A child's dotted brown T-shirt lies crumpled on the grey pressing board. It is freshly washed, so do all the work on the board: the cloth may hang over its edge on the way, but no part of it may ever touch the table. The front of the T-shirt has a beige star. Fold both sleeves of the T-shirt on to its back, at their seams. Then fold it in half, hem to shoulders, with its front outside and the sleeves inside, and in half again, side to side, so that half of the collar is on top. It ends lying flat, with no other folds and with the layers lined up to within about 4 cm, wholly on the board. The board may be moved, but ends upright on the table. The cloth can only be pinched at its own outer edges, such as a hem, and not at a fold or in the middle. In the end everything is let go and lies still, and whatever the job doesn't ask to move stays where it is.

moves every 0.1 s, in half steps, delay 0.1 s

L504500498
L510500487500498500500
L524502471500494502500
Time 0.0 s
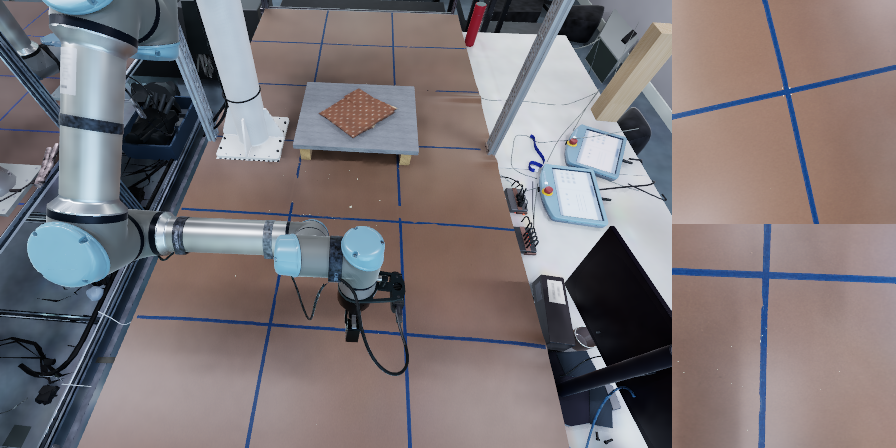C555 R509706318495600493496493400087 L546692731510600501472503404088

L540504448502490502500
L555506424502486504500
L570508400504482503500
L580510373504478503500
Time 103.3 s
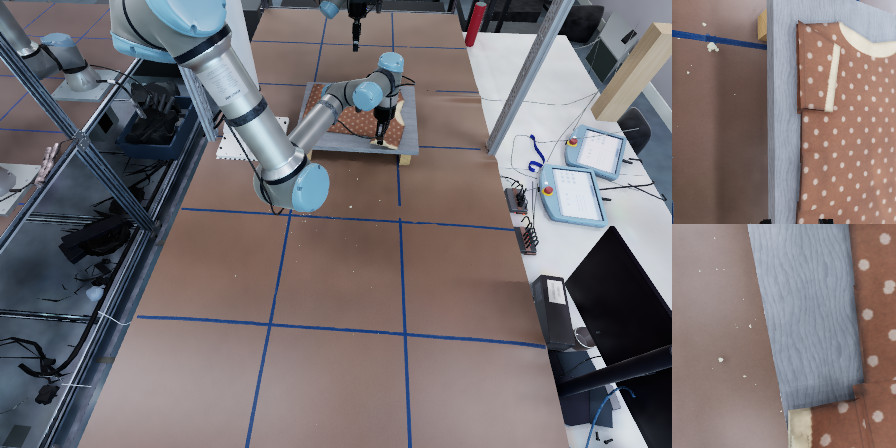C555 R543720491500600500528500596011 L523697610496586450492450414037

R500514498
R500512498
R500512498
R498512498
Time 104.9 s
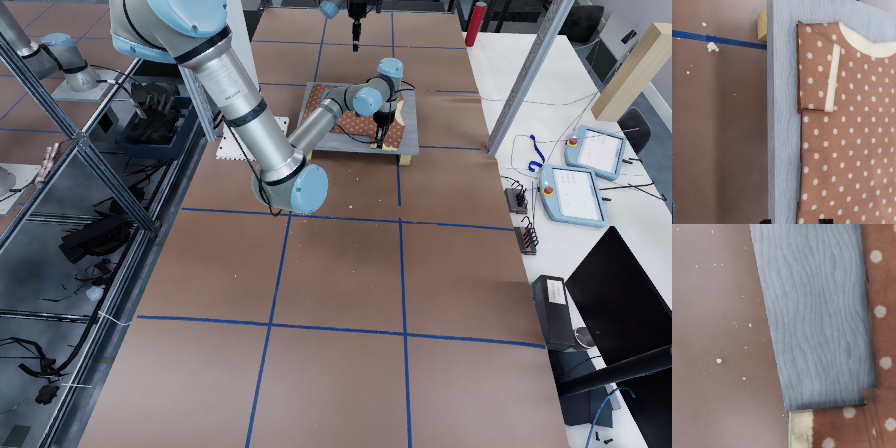C555 R543724491500600500528500596011 L523697610496586450492450414037

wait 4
R501488504496498497490
R501476508491498493490
R502464512487496490490
R502456516482496488490
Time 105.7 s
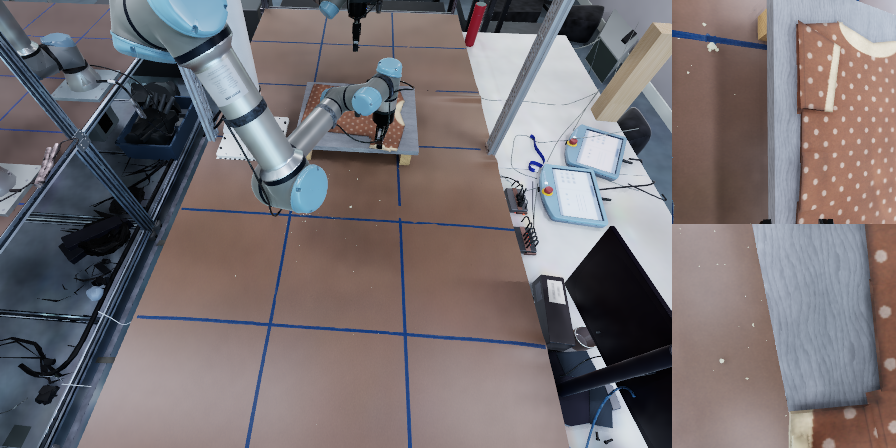C555 R543724490501600498528501596011 L523697610496586450492450414037

R502452518482496488490
R502458516485496490490
R503460520485494490490
R503462526485492492490
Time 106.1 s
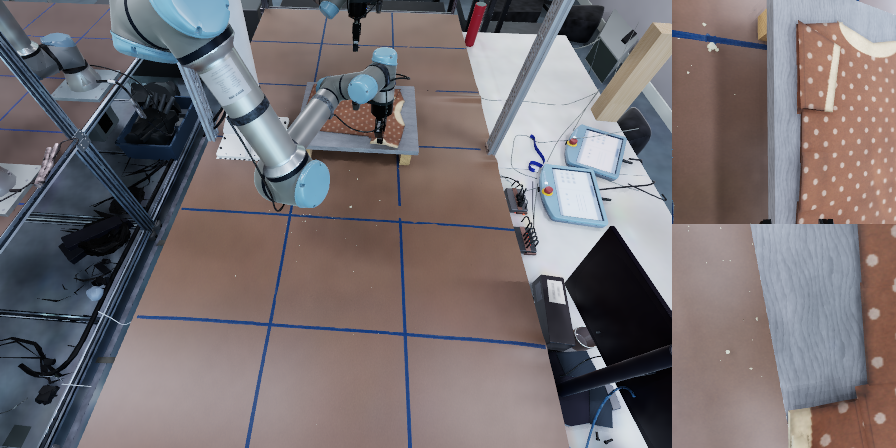C555 R543719492506599491526507596011 L523697610496586450492450414037

R504462530485490492490
R504460534483490492490
R503460536483490492490
R503462536483490492490
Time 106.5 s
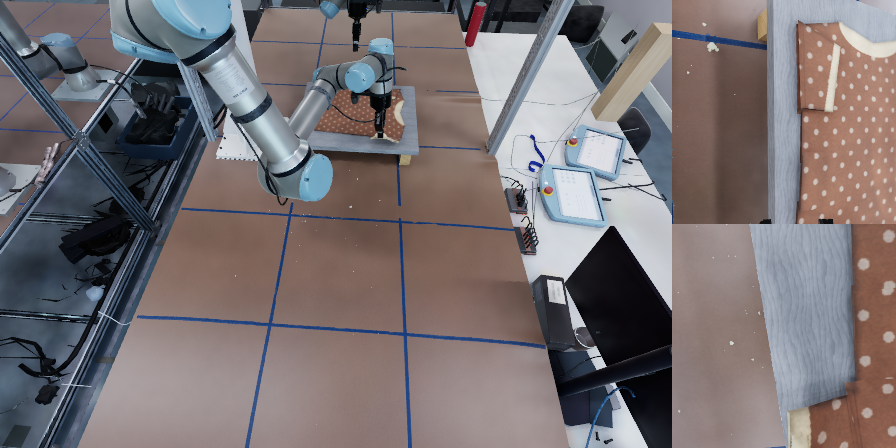C555 R543715495509598485523513596011 L523697610496586450492450414037

R503468540483488494490
R503476542483488496490
R506482546484488498490
R506486548484488500490
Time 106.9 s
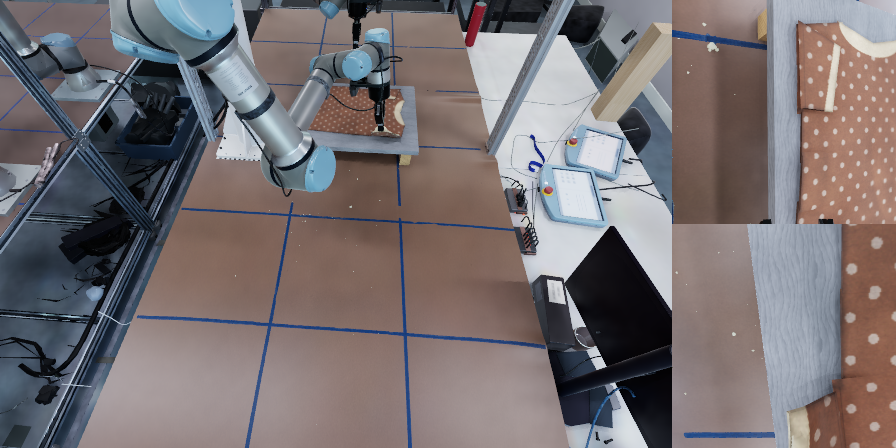C555 R543711499513597478519519596011 L523697610496586450492450414037

R506490548486488500490
R504490546486488500490
R503492540488488500490
R503496538488490502490
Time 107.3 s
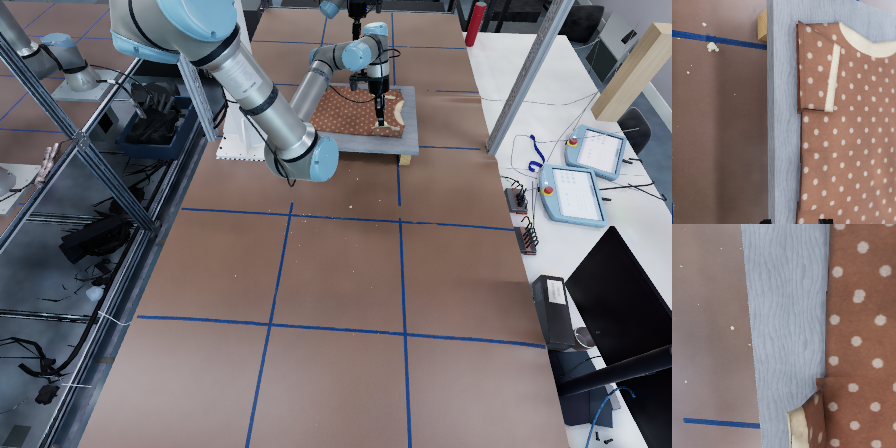C555 R544710505514595473515525596011 L523697610496586450492450414037

R504500534490490501490
R504504532490492503490
R504506528492492503490
R503506526492494503490
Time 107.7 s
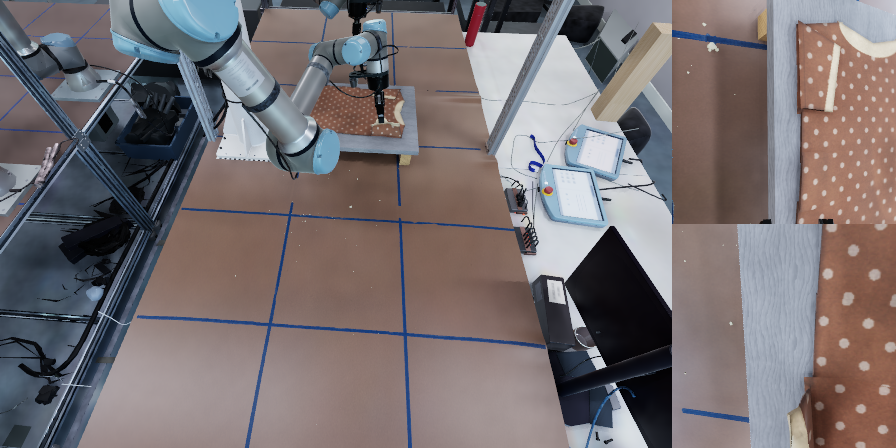C555 R544710508515594469511530595011 L523697610496586450492450414037

R503506524494494503490
R503504522494496503490
R503504520494496503490
R502504518494496503490
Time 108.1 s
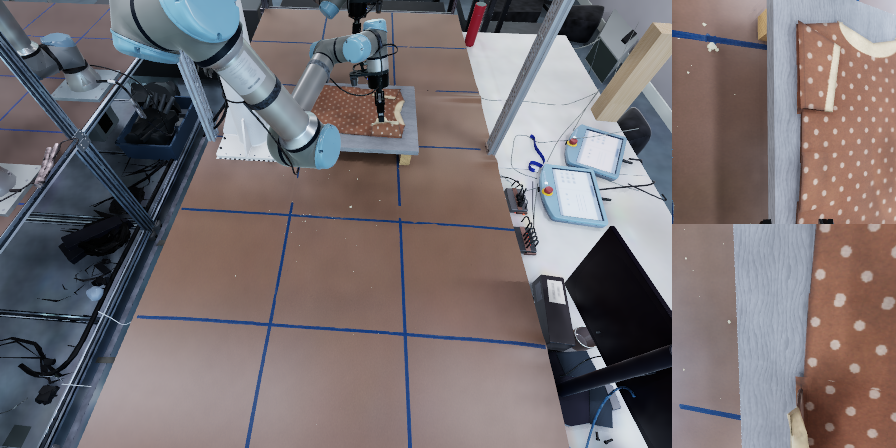C555 R545711511514593467508532594011 L523697610496586450492450414037

R502502518496496502490
R502502516
R502502514496496502490
R502502514
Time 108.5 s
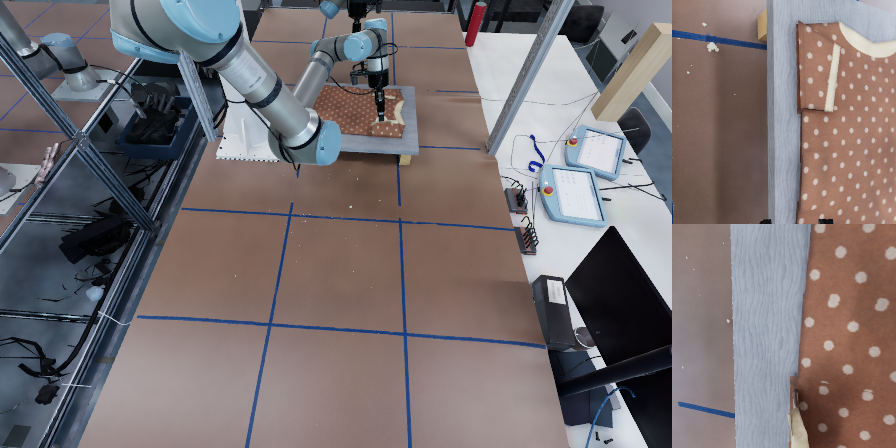C555 R545712513514593465506534594011 L523697610496586450492450414037

R502502512
R502500512
R502500512498498500490
R501500510
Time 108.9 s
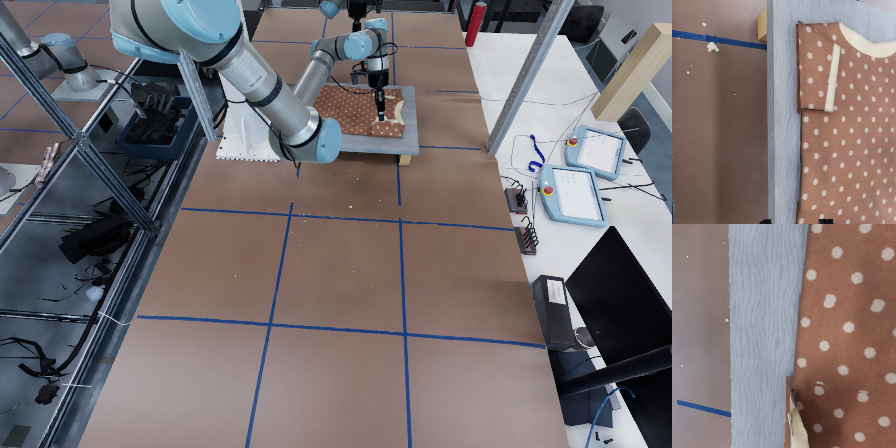C555 R545712514513592464505535593011 L523697610496586450492450414037

R501500510496498502490
R501500510
R501500510
R501500510498498500490
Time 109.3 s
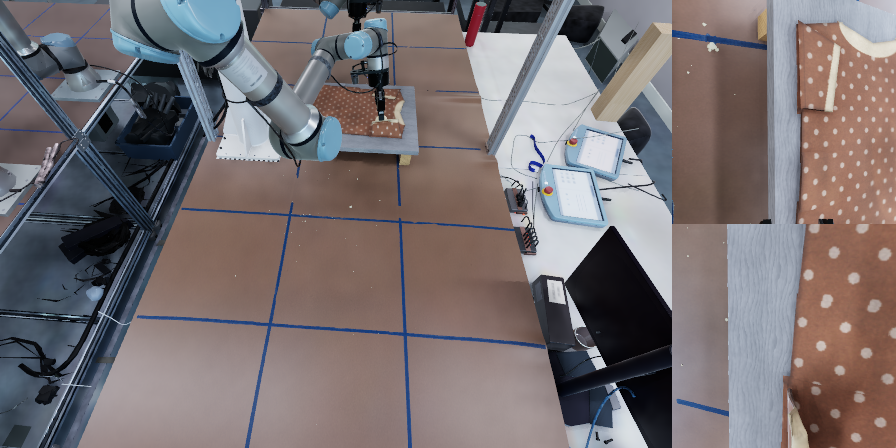C555 R545713515513592463504537593011 L523697610496586450492450414037

R499500510498498500490
R499500510
R501500510
R501500508
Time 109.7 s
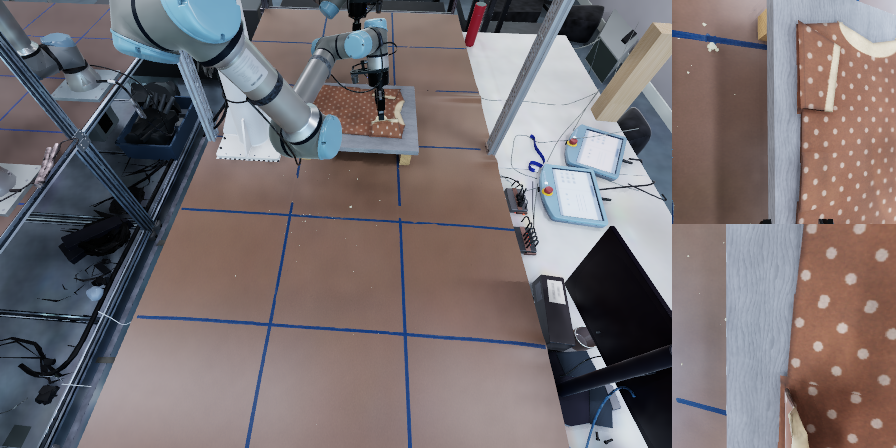C555 R545713516513592462504537593011 L523697610496586450492450414037

R501498506
R501498504
R501498504
R501498504
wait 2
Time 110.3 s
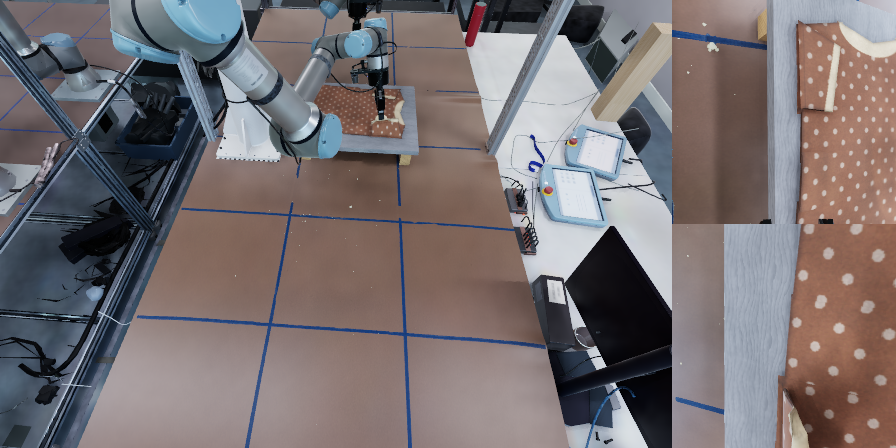C555 R545713516513592462504538593011 L523697610496586450492450414037

hold
hold
R500500500498498500525
R500500498498498500525
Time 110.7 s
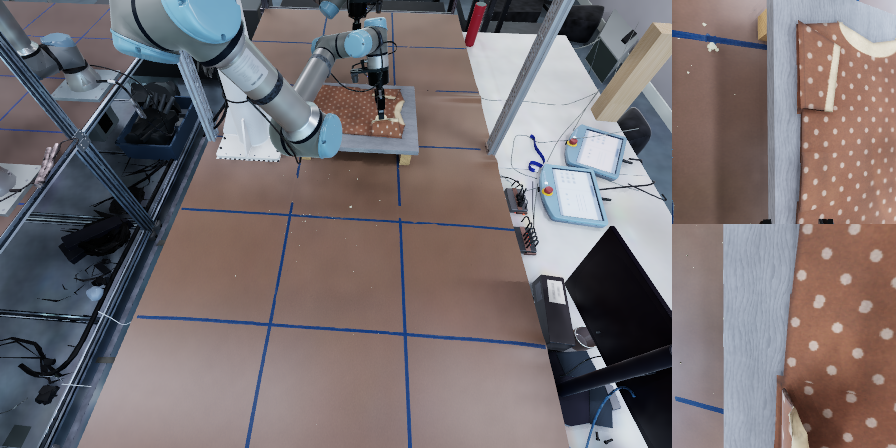C555 R545713517513592462503538593011 L523697610496586450492450414037

R500500498498498500525
R500500498500500500525
R500500498500500500520
hold
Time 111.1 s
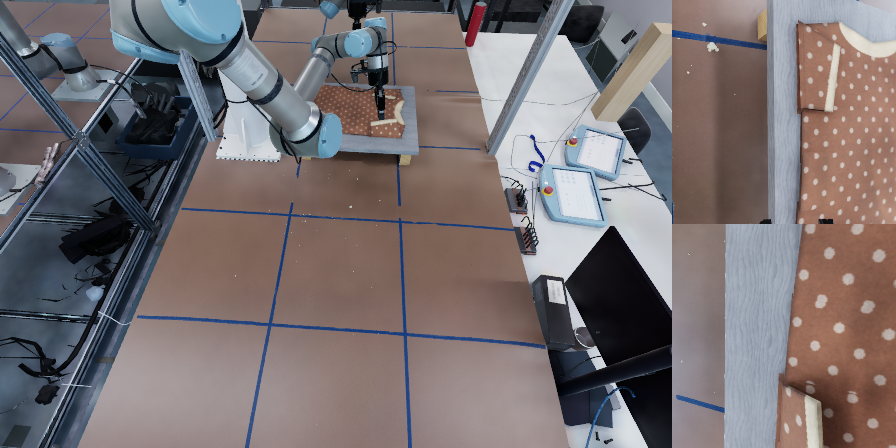C555 R545713517513591462503538592034 L523697610496586450492450414037

hold
hold
hold
hold
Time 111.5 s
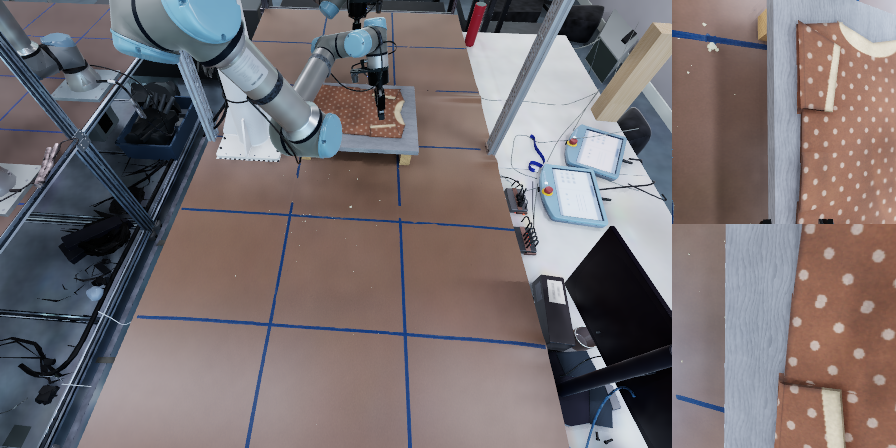C555 R545713517514591462503538592036 L523697610496586450492450414037

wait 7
R502502488502502502500
R504506451506506503500
R503510399513512504500
R499510337521518505500
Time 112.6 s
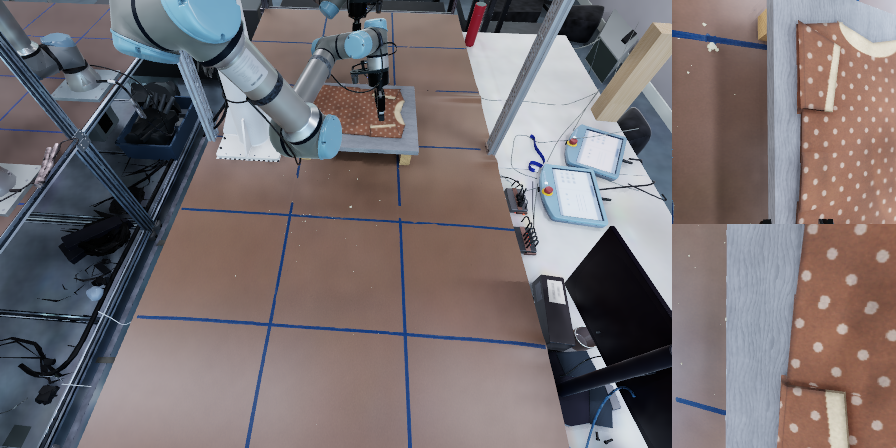C555 R545713515512592463503537593036 L523697610496586450492450414037

R488502282529524508500
R468484242538528509500
R469480292531522506500
R448458283535522506500
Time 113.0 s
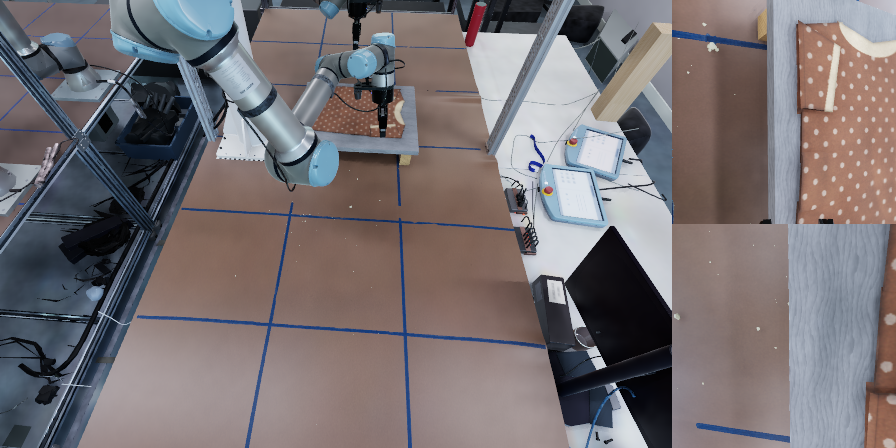C555 R544714491507596472511527596036 L523697610496586450492450414037

R426438284535522506500
R403418281539522505500
R417428329531516504500
R410420348529514504500
